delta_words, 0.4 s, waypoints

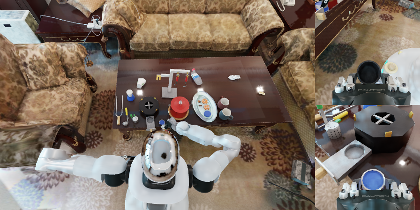R 51 1376 578, -49 74 46, 68 0 73, 55. L -190 1388 253, 66 70 27, 37 1 -93, 55. Camera 1405, 1 87 48, 100 -1 0

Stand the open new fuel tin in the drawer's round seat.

R right 1 down 2 near 1 tipaway 0 close 41 L left 2 down 36 near 24 tipaway 0 open 27
